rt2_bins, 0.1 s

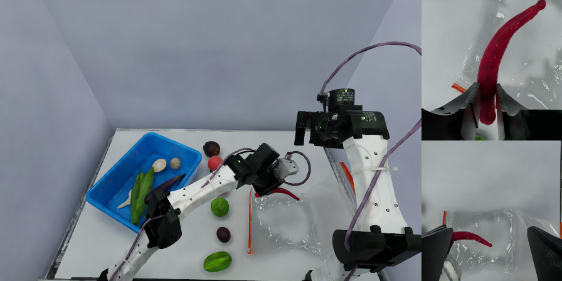R 391 -321 327, 65 -5 -76, -8 -100 -1, 89. L 318 -202 145, 20 -65 -74, -95 -30 0, 20. Camera -81 -7 864, 66 2 -75, 2 -100 -1

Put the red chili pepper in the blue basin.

0 128 128 128 128 128 128 6 131 136 132 128 128 132 255
